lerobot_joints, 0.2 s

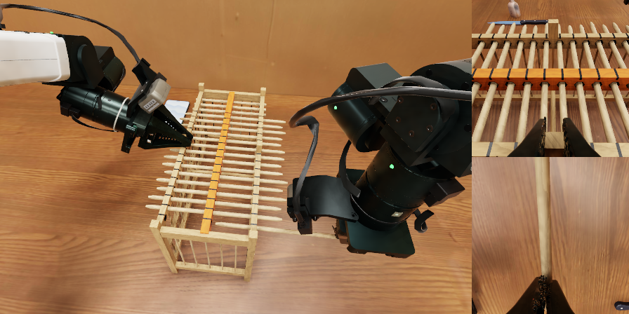R joints 22 73 64 -78 2 -67, 195 -181 173, 7 -1 -100, 100 -4 7, 5. L joints -3 110 83 -63 65 89, 351 80 187, -4 -91 -42, -100 4 0, 12. Camera 23 -31 523, 66 3 -75, 7 -100 2
{"right_j1.pos": 21.8, "right_j2.pos": 73.0, "right_j3.pos": 64.4, "right_j4.pos": -78.3, "right_j5.pos": 2.0, "right_j6.pos": -66.9, "right_grip.pos": 5, "left_j1.pos": -2.8, "left_j2.pos": 110.0, "left_j3.pos": 83.3, "left_j4.pos": -62.5, "left_j5.pos": 65.5, "left_j6.pos": 89.1, "left_grip.pos": 12}

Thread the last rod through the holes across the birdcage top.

{"right_j1.pos": 24.0, "right_j2.pos": 75.1, "right_j3.pos": 65.9, "right_j4.pos": -78.7, "right_j5.pos": 2.1, "right_j6.pos": -64.9, "right_grip.pos": 0, "left_j1.pos": -2.8, "left_j2.pos": 111.4, "left_j3.pos": 83.9, "left_j4.pos": -63.3, "left_j5.pos": 65.3, "left_j6.pos": 89.8, "left_grip.pos": 0}
